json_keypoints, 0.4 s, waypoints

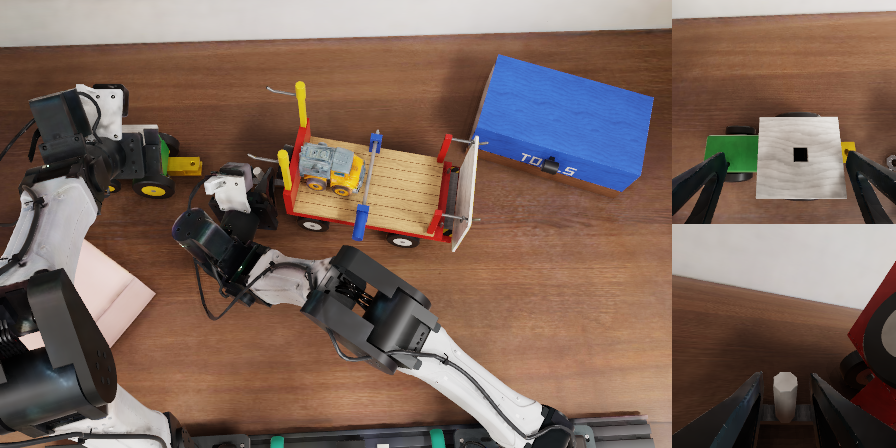R 447 138 48, 95 -27 -18, -22 -94 26, 35. L 466 334 131, 66 -1 -75, -3 -100 -1, 89. Camera 23 28 898, 36 -2 -93, -4 -100 0
{"right": {"points": [333.4, 170.2, 68.7, 453.1, 163.7, 40.5, 440.9, 111.8, 54.6]}, "left": {"points": [386.8, 335.3, 220.9, 464.8, 279.4, 130.5, 467.6, 388.4, 131.3]}}

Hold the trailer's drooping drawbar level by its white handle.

{"right": {"points": [333.4, 170.3, 68.7, 453.2, 164.2, 40.4, 440.9, 111.7, 54.7]}, "left": {"points": [390.9, 329.0, 211.8, 466.1, 271.4, 120.0, 469.9, 381.0, 119.8]}}
